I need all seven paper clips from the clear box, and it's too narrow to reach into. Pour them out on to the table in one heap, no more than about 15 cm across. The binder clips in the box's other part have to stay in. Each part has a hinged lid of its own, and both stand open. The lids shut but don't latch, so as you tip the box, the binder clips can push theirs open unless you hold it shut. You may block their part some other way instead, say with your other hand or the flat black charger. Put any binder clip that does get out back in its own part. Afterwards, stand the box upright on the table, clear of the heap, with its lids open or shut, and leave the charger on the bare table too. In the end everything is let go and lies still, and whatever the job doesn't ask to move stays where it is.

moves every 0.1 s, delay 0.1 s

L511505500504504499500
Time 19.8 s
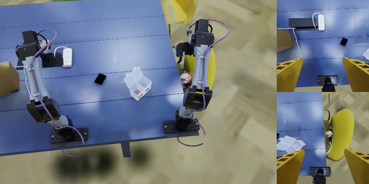C559 R570724446495588548600503507093 L395724430498588548600498508093

L522509499507508498500
L535513498511511497500
L543507499516513496500
L532498503516510496500
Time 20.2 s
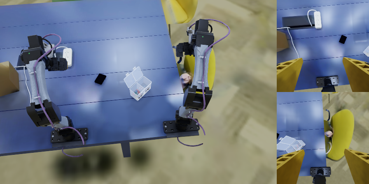C559 R570724446495588548600503507093 L401731428503588548600497501093

L532498506515508495500
L535503508515508495500
L537506505512509495500
L537504503513508495500
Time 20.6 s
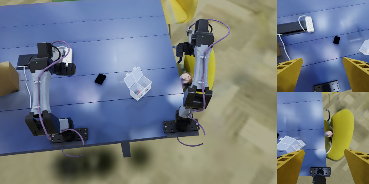C559 R570724446495588548600503507093 L411735427510583555599495489093

L538502505515507495500
L537504504514506495500
L536505504514505495500
L535503507515504495500
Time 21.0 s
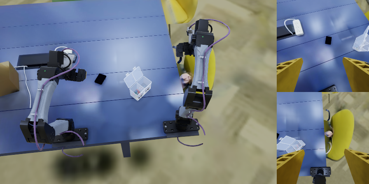C559 R570724446495588548600503507093 L424740426521577560597492477093

L535504507515504496500
L536503507515503495500
L536502508516503495500
L535502508515502494500
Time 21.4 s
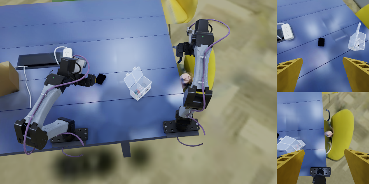C559 R570724446495588548600503507093 L437746425529572563594492467093

L536501508516502494500
L537500509516502493500
L536499508516502493500
L537498509516503492500
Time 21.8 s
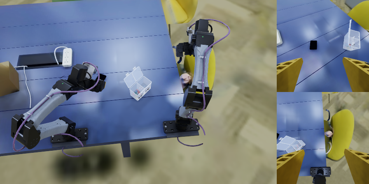C559 R570724446495588548600503507093 L449752423536567565590493457093

L539500510516503492500
L536500510515503492500
L538501509515504492500
L539499509516504491500
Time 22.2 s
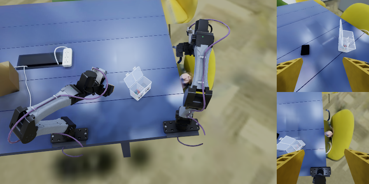C559 R570724446495588548600503507093 L461758423543560568586495449093

L535496508514504491500
L532494507514504491500
L529490508515504491500
L528491506514504492500
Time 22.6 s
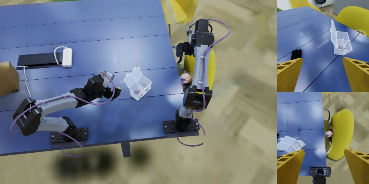C559 R570724446495588548600503507093 L471763423550552569582496443093

L523492505512504493500
L519490505512504493500
L516489504511503493500
L515490503510503494500
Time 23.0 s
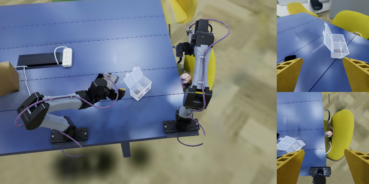C559 R570724446495588548600503507093 L477764423555546570579497439093

L514491502509503495500
L513492502508503495500
L512493501508503496500
L512494500508504496500
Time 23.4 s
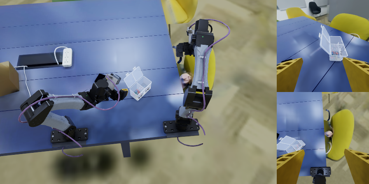C559 R570724446495588548600503507093 L481765424558541570577499436093

L510493500507503496500
L507492500505502496500
L506490500504502496500
L505491499504502497500
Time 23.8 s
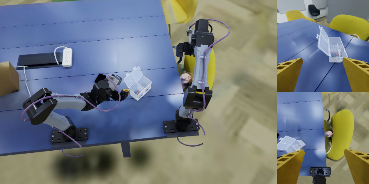C559 R570724446495588548600503507093 L482765424560538570576500435093

L505492499503502497500
L504493499503501497500
L504494498503501498500
L502497498
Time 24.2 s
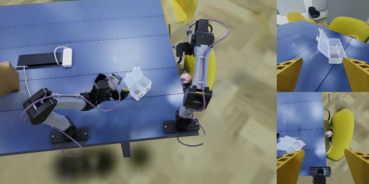C559 R570724446495588548600503507093 L483764424561536571576500435093

hold
hold
hold
hold
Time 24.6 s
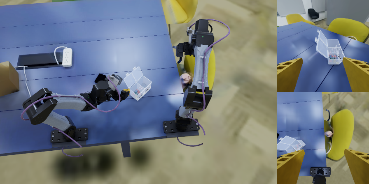C559 R570724446495588548600503507093 L483763423562534570575500434093

L511496508500500500500
L522492514500501500500
L533491523500502500500
L539487529501503498500
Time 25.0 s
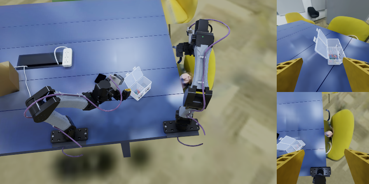C559 R570724446495588548600503507093 L486764425561537570575501434093

L529489521501503498500
L530492507501502498500
L535491496501502497500
L539486489501501497500
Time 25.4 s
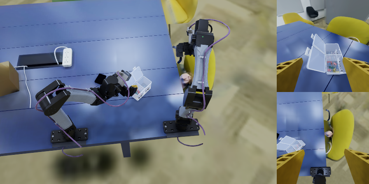C559 R570724446495588548600503507093 L495764430563537569573502432093

L536482485501499497500
L530485483500497497500
L527495483499496498500
L523512485497495501500
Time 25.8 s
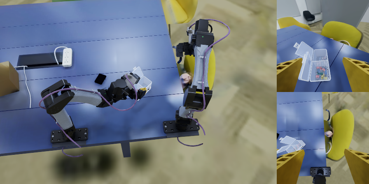C559 R570724446495588548600503507093 L508759422567532566570501429093

L520521487497495502500
L515524493498494500500
L511524497499495498500
L507520503500495496500
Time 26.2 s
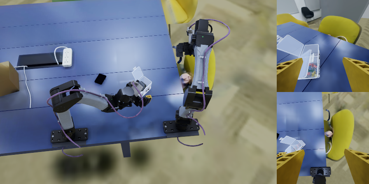C559 R570724446495588548600503507093 L514768416565537566570503429093

L503519506500495495500
L499516506500496496500
L498514505499497497500
L498508504499497497500
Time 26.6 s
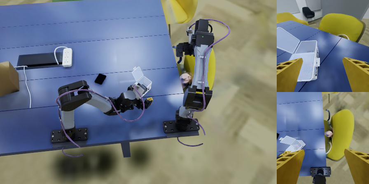C559 R570724446495588548600503507093 L515775416565536567571502430093

L498506504499497498500
L495497503499497499500
L493488502498497500500
L478487500498498501500
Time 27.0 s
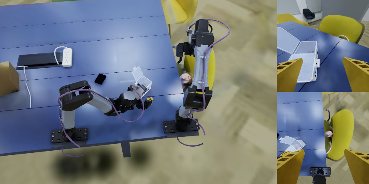C559 R570724446495588548600503507093 L516775417566534568571501430093

L464486497
L456489495498500501500
L460498497
L467506500498501502500
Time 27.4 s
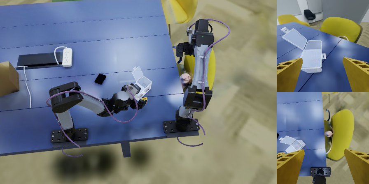C559 R570724446495588548600503507093 L506770415565533568572501431093

L475509500498502503500
L481505500498502501500
L490499502
L495497503500502497500
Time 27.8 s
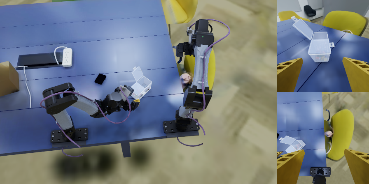C559 R570724446495588548600503507093 L497775414563538568572503431093

L499498503500502497500
L499501503500502497500
L499504503
L498508504
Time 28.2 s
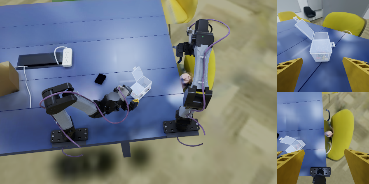C559 R570724446495588548600503507093 L496775414565536567571501430093

L498509504
L499506503
L500503502
L500502502
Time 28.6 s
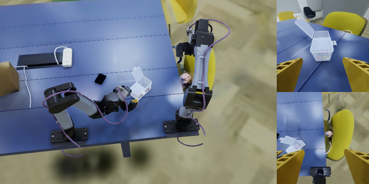C559 R570724446495588548600503507093 L495777415565535567571501430093

L500503502
L500505502
L499505502
L499504502
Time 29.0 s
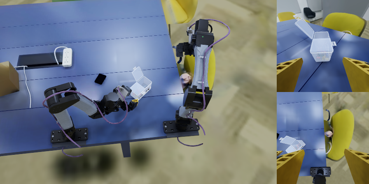C559 R570724446495588548600503507093 L495777415566535567571501430093

hold
hold
hold
hold
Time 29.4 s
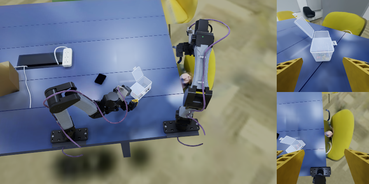C559 R570724446495588548600503507093 L495777415566535566571500429093

L503503504500499501500
L505506508500498502500
L511505512
L518498515
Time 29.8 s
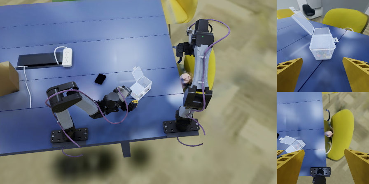C559 R570724446495588548600503507093 L495781416565539566571502430093

L524491516502498497500
L525490514502499496500
L521491511502499497500
L516492511501499497500
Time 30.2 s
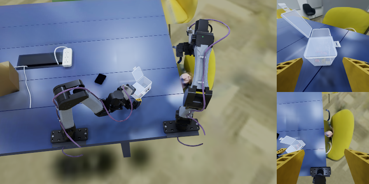C559 R570724446495588548600503507093 L501782419564539566571502430093

L513492511501498497500
L513492512501498497500
L511493510501498497500
L510493510501498497500
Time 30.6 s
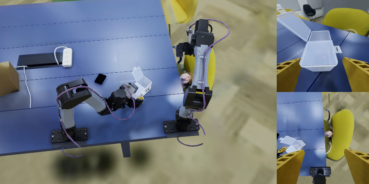C559 R570724446495588548600503507093 L503782422564538567572502431093

L510492510501498497500
L511490511502498497500
L510490510502498497500
L508491507501499497500
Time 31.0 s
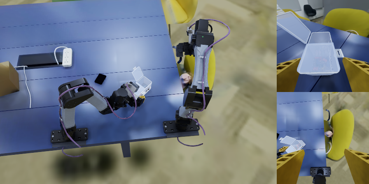C559 R570724446495588548600503507093 L505782424563537568573501431093

L506492506
L506492505
L506492504
L507492503
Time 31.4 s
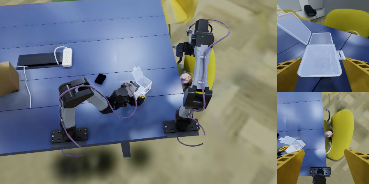C559 R570724446495588548600503507093 L505781425563537568573501432093

L505494503
L503497502
hold
hold
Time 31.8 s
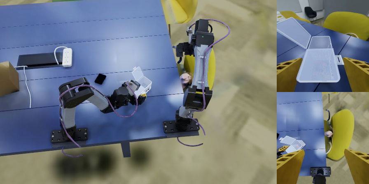C559 R570724446495588548600503507093 L507780425564535569573500432093

hold
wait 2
L500500500500500500460
L500500500500499500460
L500500500500499500460
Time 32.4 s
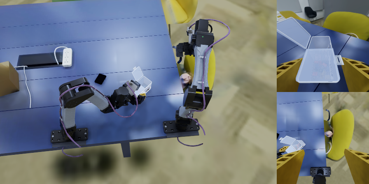C559 R570724446495588548600503507093 L507780425564535569573500432082

L500500500500500500460
L500500499500500500460
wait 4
L500490499501494502490
L501480499503489504490
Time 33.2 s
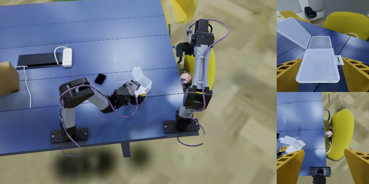C559 R570724446495588548600503507093 L507780426564535569573500432082

L502478497505485507490
L502478495508483510490
L498482496509481512490
L495485498509479513490
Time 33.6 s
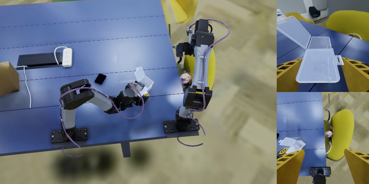C559 R570724446495588548600503507093 L511777423555536575579508439082

L494490499509479515490
L492498498508478517490
L488506499510488527490
L484508500512497536490
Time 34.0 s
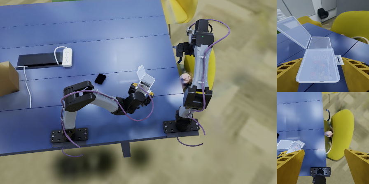C559 R570724446495588548600503507093 L515772422540534585586519453082

L482506502516506546490
L487502502518512553490
L490500501520516558490
L492500501521518561490
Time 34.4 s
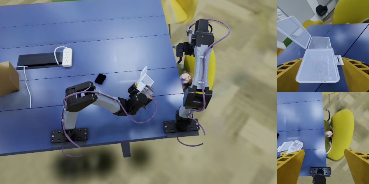C559 R570724446495588548600503507093 L513774422533536587569554452082

L493499501522519561490
L494499501521519561490
L494499501520518557490
L494499500519516554490
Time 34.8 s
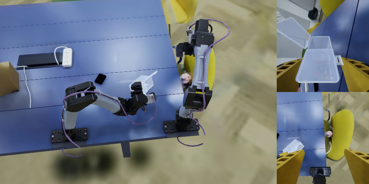C559 R570724446495588548600503507093 L512775422532536588520588456082

L494503500516514547490
L493507500514511541490
L497507500513510537490
L500505500513509534490
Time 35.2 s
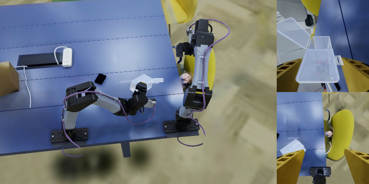C559 R570724446495588548600503507093 L512776422531537588476592469082

L503499499512509531490
L505492499512508527490
L505489499510506521490
L504491499509506522490
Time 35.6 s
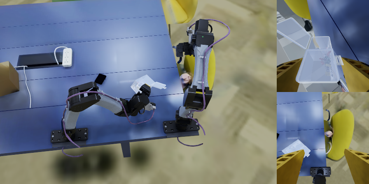C559 R570724446495588548600503507093 L513778422530537588450584481082

L503494498509506524490
L502497497508505522490
L499500497506503518490
L496501498505501513490
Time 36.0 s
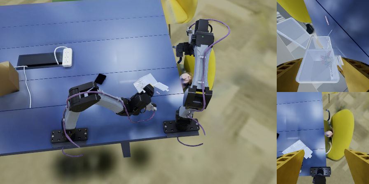C559 R570724446495588548600503507093 L516776422531536588437577491082

L494501499504499510490
L495501499503498508490
L495501499502498506490
L496501499502498505490
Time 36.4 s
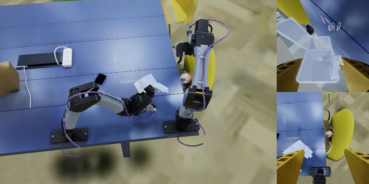C559 R570724446495588548600503507093 L515776422530536588432573493082

L496501499501499503490
L498500500
hold
hold
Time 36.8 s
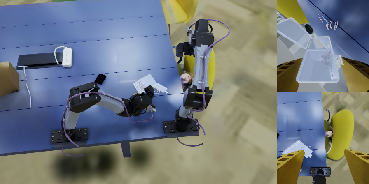C559 R570724446495588548600503507093 L514776421527536589430571493082

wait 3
L486497503498498494490
L472495506496496488490
L462494508495494485490
L472486508492490470490
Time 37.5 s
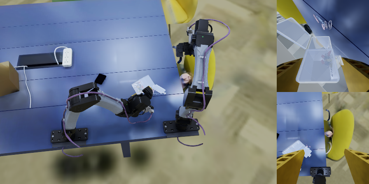C559 R570724446495588548600503507093 L510779421525538589429570491082

L489479507490486454490
L500483504486482441490
L500488501483479434490
L499488501481476427490
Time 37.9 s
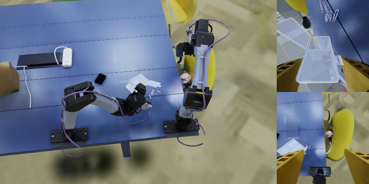C559 R570724446495588548600503507093 L505777423524537590458587475082

L499488501479474423490
L499488501479474422490
L499488502479474422490
L499488502481476427490
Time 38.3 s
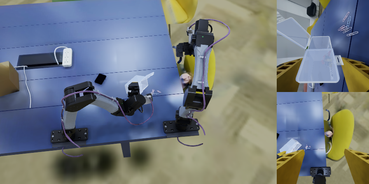C559 R570724446495588548600503507093 L506777423525537589525587457082

L499488502482478431490
L490491504485482442490
L481494507487485451490
L475495510489487457490
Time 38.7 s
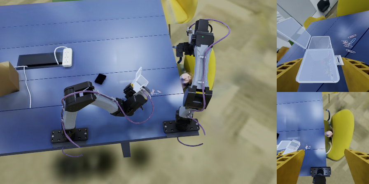C559 R570724446495588548600503507093 L505777423525537589574553457082

L476491511491489461490
L483491508494493469490
L487492506495495472490
L490493505495496475490
